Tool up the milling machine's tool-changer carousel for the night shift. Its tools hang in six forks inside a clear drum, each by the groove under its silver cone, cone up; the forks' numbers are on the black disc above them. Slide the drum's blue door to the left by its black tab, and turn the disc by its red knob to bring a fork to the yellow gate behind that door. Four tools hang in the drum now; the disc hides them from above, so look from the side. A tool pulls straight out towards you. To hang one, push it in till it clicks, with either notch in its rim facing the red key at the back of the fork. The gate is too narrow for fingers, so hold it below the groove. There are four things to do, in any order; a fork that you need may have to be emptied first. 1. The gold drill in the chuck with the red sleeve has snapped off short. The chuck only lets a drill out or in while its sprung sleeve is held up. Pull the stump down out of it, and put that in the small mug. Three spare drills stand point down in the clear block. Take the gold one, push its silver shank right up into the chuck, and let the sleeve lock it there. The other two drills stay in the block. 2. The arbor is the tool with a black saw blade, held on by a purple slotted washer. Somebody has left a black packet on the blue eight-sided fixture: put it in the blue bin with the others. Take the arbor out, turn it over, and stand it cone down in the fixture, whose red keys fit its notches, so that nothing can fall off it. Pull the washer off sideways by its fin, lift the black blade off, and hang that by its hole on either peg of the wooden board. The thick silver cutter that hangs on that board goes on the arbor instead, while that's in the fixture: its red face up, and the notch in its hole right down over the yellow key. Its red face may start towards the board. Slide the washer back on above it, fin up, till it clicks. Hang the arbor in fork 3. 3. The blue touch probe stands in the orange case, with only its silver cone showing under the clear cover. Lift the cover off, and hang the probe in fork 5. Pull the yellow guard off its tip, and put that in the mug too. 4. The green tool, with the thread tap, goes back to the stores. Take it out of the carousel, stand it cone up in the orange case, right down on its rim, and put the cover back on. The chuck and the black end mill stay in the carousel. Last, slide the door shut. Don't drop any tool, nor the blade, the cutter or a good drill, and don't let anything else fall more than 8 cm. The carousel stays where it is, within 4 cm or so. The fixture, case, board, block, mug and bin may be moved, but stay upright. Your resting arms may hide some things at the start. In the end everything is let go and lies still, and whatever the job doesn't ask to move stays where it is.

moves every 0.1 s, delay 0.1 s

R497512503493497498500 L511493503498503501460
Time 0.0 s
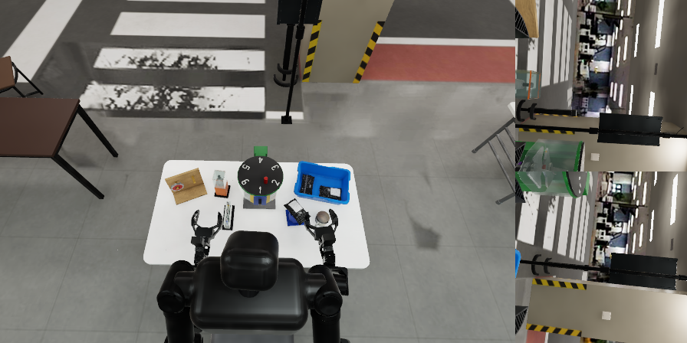C559 R570789373490499600599490509094e564783229 L443803379509484598599495490094e435792239

R495523506486494497500 L523486506496506503460
R495524507485492496500e548492507 L529480506496508503460e470498501
R495522507485492495500e552491511 L529480506495509503471e462499505
R493526506484492494500 L532481506495510504487
